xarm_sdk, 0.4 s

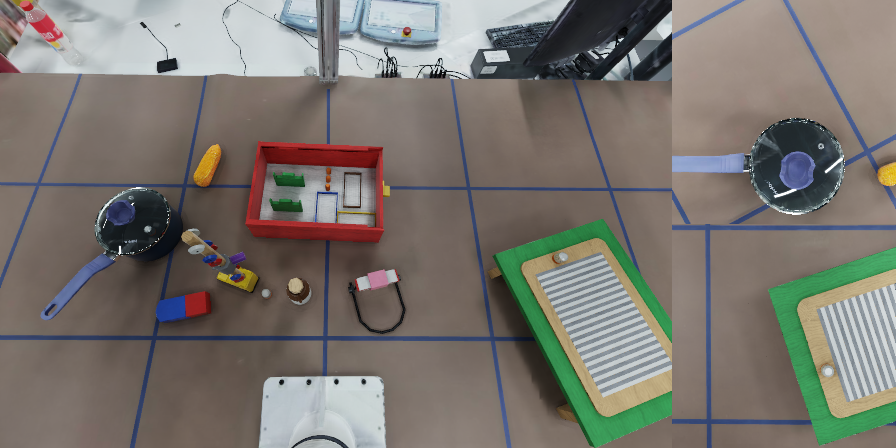R 424 -509 510, 0 1 -100, -100 1 0, 87. L 463 465 511, 0 1 -100, 88 -48 -1, 87. Camera 188 -20 788, 36 -1 -93, 0 -100 1
right.set_servo_cartesian([424.2, -509.0, 510.4, 179.8, 0.4, -90.6])
right.set_gripper_position(844)
left.set_servo_cartesian([463.1, 465.5, 511.4, -179.6, -0.7, 61.3])
left.set_gripper_position(848)

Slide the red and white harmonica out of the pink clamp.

right.set_servo_cartesian([423.9, -509.1, 510.3, 179.7, 0.3, -90.7])
left.set_servo_cartesian([464.3, 441.9, 510.2, -179.2, -0.7, 44.0])
